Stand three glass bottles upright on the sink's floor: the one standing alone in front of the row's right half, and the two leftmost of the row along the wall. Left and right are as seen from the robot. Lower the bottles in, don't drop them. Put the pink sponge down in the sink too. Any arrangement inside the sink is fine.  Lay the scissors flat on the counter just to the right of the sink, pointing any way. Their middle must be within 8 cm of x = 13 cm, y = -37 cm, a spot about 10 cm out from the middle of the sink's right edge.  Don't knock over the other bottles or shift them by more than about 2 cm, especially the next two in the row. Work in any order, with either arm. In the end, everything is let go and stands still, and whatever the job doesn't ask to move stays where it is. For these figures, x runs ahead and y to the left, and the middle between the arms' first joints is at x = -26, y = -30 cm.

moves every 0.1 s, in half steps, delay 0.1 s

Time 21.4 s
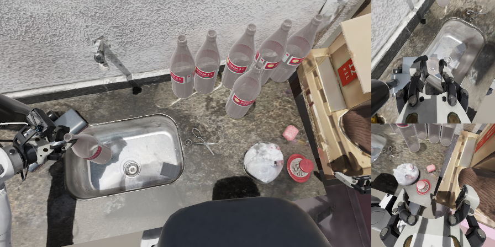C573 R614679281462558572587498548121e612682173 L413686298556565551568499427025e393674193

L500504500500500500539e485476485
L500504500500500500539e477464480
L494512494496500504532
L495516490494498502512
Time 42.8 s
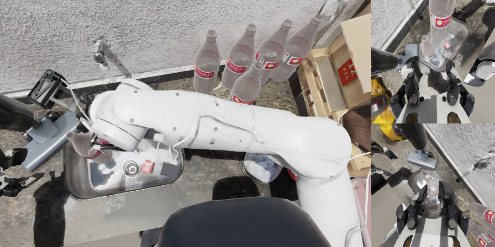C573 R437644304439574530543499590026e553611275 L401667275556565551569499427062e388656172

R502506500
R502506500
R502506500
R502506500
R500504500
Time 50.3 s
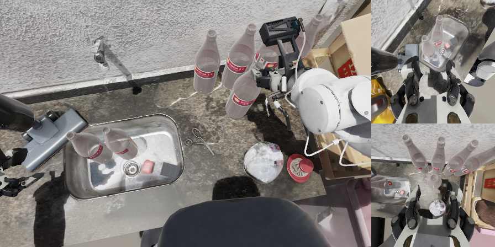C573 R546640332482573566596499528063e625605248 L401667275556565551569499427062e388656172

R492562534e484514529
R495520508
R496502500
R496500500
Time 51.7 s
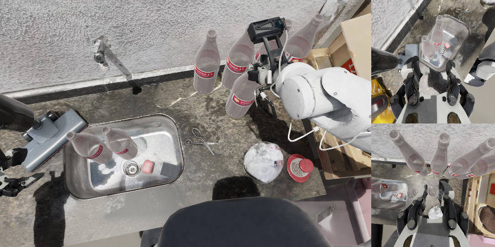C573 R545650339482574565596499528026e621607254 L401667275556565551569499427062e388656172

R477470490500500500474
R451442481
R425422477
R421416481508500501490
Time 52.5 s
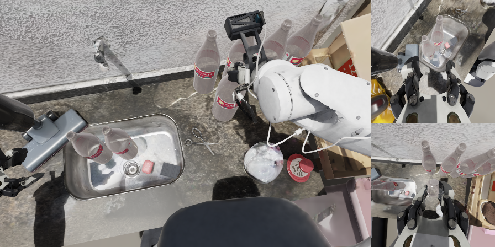C573 R531639332482575563596499528026e612597256 L401667275556565551569499427062e388656172

R500486506
R500486506
R500488504
R500492504
R500494502
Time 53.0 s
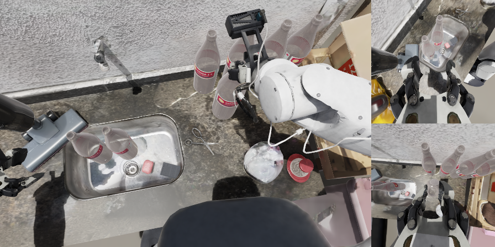C573 R531638333482574564596499528026e612597256 L401667275556565551569499427062e388656172

R500496502
hold
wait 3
R482500499500494498490e492498505
R432502495502476496490e468496522
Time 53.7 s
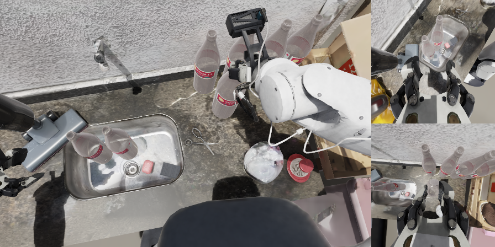C573 R530637333481574565596499529026e611597256 L401667275556565551569499427062e388656172

R369512483502454494490e441498542
R318524461500438494490e416504558
R292532438498428496490e399512563
R287536413494426498490e394522561
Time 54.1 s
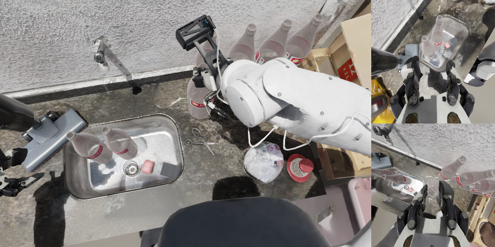C573 R502638329462573557580495560026e600597264 L401667275556565551569499427062e388656172

R309536399494432502490e398530551
R350530403492446503490e419530537
R410522434494468504490e448522522
R466512474496488502490e479510509
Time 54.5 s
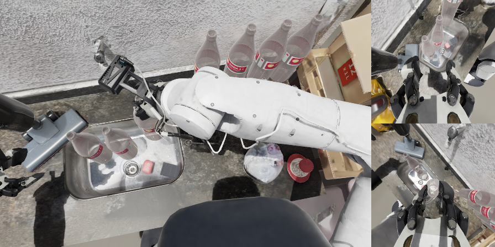C573 R467643310441574533546498589026e582601273 L401667275556565551569499427062e388656172

R494506496
R500504500
R500506498
R500506498
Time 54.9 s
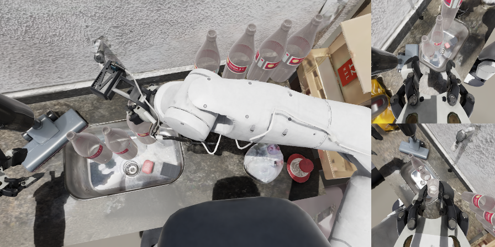C573 R465644309439573530543499590026e580602273 L401667275556565551569499427062e388656172

R500506498
R500506498
hold
hold
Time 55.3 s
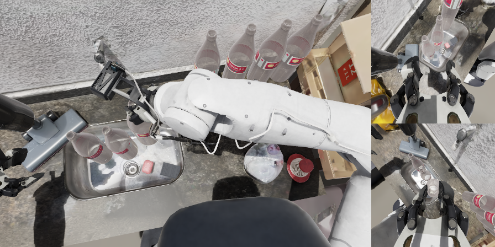C573 R465644309440574530543499590026e580603274 L401667275556565551569499427062e388656172

hold
R500526506e500510506
R499590516500502498490e499540520
R501662520e498576534
R504702502e500596536
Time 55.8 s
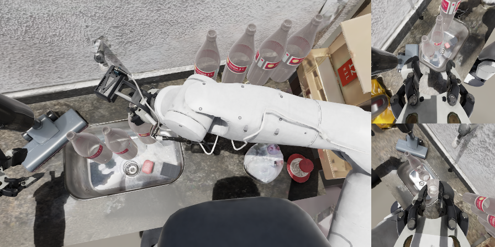C573 R464660312440573532544497590026e580609277 L401667275556565551569499427062e388656172

R506690478e502594528
R504628470496496500490e503566516
R501554482e504530506
R500508498
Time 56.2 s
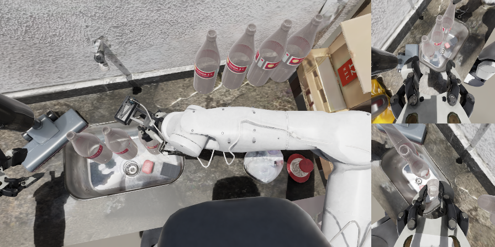C573 R465686308440575529543499590026e580622281 L401667275556565551569499427062e388656172

R500494504
R498496502
R498496500
R498496500
R498496500
R498496500
hold
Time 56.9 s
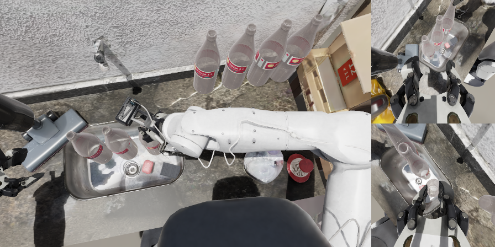C573 R465687308440574529543499590026e580623281 L401667275556565551569499427062e388656172

hold
R500502500
hold
R500504500500502500538
R502504500500502500538
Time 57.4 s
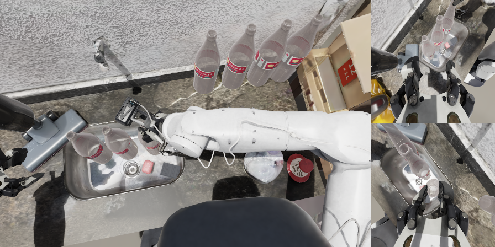C573 R464686309439574530543499590029e580623281 L401667275556565551569499427062e388656172

R504506496500500498532
R510510495498500496513
R535480482
R558450472
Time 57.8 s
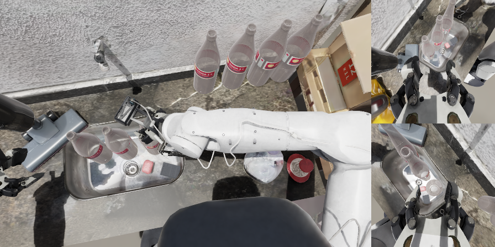C573 R465685308439573530543499590063e582622280 L401667275556565551569499427062e388656172

R566426468
R568426467
R541458481
R514490495
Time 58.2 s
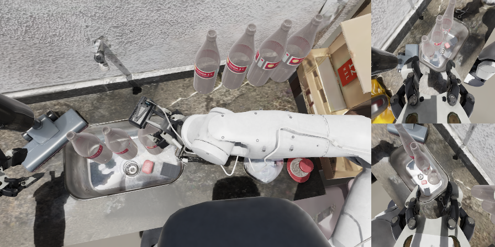C573 R477671303439573531544499590063e593616276 L401667275556565551569499427062e388656172

R504508496
R504510496
R504508496
R504508496
R504508496
R502506498
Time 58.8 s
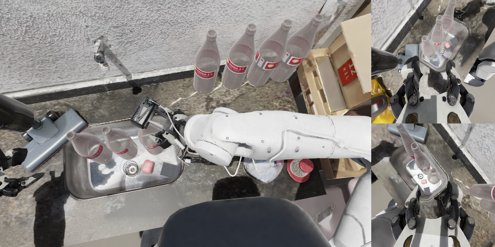C573 R478670302440574530544499590063e595615276 L401667275556565551569499427062e388656172

hold
hold
hold
hold
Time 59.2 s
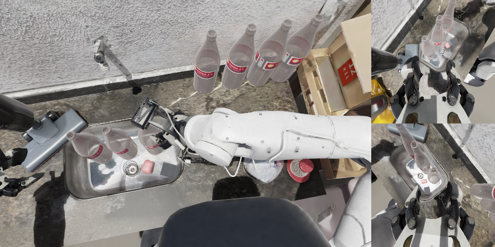C573 R478671302440574530544499590063e595615276 L401667275556565551569499427062e388656172

hold
hold
hold
hold
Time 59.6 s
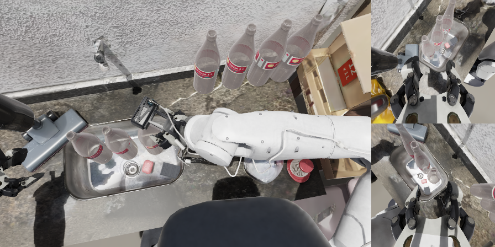C573 R478671302440574530544499590063e595615276 L401667275556565551569499427062e388656172

hold
hold
hold
hold
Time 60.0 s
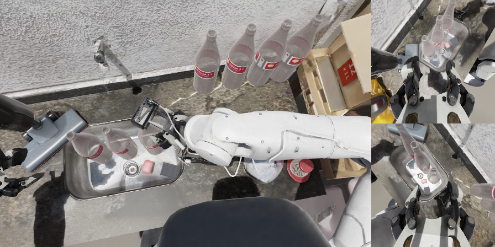C573 R478671302440574530544499590063e595615276 L401667275556565551569499427062e388656172

hold
hold
hold
hold
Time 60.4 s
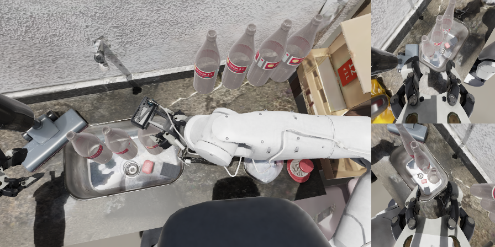C573 R478671302440574530544499590063e595615276 L401667275556565551569499427062e388656172

done
